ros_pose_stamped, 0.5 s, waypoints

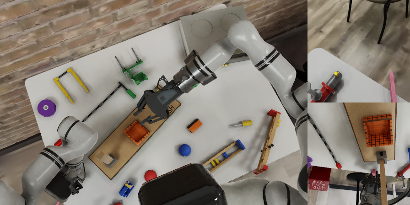R 292 -12 226, -16 84 -51, -97 -23 -8, 23. L 212 284 17, -27 42 -87, 83 56 1, 15. Camera 116 27 990, 25 -11 -96, -39 -92 0
right_pose: {position: {x: 0.2923, y: -0.0123, z: 0.2259}, orientation: {x: -0.694, y: 0.525, z: 0.364, w: 0.332}}
right_gripper: {position: 0.0227}
left_pose: {position: {x: 0.2124, y: 0.2843, z: 0.0169}, orientation: {x: -0.453, y: -0.853, z: -0.126, w: 0.226}}
left_gripper: {position: 0.0154}

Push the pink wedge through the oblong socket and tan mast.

right_pose: {position: {x: 0.2923, y: -0.0122, z: 0.2258}, orientation: {x: -0.694, y: 0.525, z: 0.364, w: 0.332}}
right_gripper: {position: 0.0230}
left_pose: {position: {x: 0.2136, y: 0.2859, z: 0.0325}, orientation: {x: -0.452, y: -0.854, z: -0.129, w: 0.224}}
left_gripper: {position: 0.0000}
